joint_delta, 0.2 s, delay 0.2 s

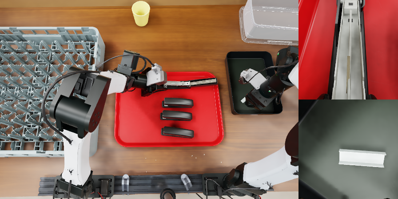R joints -23 106 69 -56 -1 -63, 291 -362 58, -4 6 -100, 65 -76 -7, 55. L joints -19 129 66 5 54 55, 370 -35 16, 2 -87 -48, -100 -2 0, 29. Camera 64 30 785, 31 0 -95, -2 -100 0

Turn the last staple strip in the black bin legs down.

R512511488531524539501 L496498490511502492471
